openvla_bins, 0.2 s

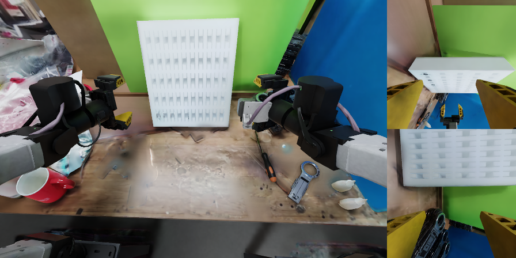R 182 -90 514, -36 -47 81, -1 -86 -51, 93. L -207 -90 520, 39 -47 79, 0 -86 -50, 93. Camera 565, -1 -55 -84

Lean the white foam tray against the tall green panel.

done
